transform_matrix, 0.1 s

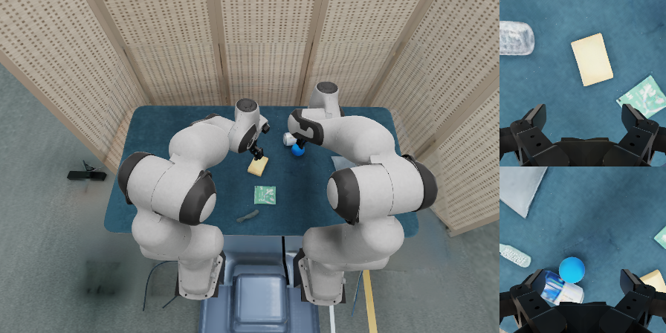R 475 -195 200, -1 1 -100, -65 76 1, 85. L 427 65 175, 3 0 -100, -62 -78 -2, 85. Camera -181 22 1218, 46 3 -89, 4 -100 -1
right matrix: -0.762 -0.648 -0.006 0.475 -0.648 0.762 0.009 -0.195 -0.001 0.011 -1.000 0.200; gripper: 0.085
left matrix: 0.780 -0.625 0.032 0.427 -0.625 -0.780 0.003 0.065 0.023 -0.023 -0.999 0.175; gripper: 0.085

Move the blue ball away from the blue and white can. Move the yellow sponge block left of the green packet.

right matrix: -0.888 -0.460 -0.013 0.518 -0.460 0.888 0.004 -0.183 0.010 0.009 -1.000 0.161
left matrix: 0.902 -0.432 0.007 0.454 -0.432 -0.902 -0.001 0.027 0.007 -0.002 -1.000 0.117
